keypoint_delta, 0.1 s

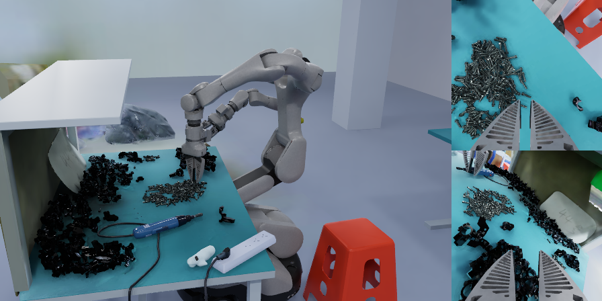R -141 669 2026, -69 50 -52, -72 -50 48, 49. L -128 709 1595, 0 100 0, 83 0 -55, 18. Camera 810, 0 34 94, 100 0 0

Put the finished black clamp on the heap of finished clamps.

R487498490514513501504502490 L527487481501500499494499504
